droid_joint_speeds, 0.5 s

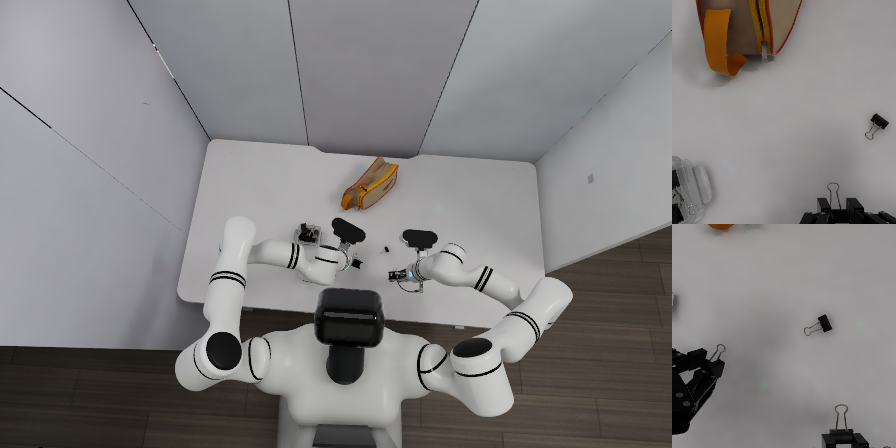R joints 30 81 -136 -107 -121 -67 238, 242 -158 80, 4 24 -97, 3 -97 -24, 18. L joints -70 -103 159 89 134 60 -255, 306 -20 70, 27 -21 -94, -46 -89 7, 18. Camera 15 12 1276, 32 2 -95, 4 -100 0

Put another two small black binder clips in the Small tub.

[0.00, 0.00, 0.00, 0.00, 0.00, 0.00, 0.00, 1.00, 0.44, 0.48, 0.00, 0.37, -0.08, -0.29, 0.31, 1.00]
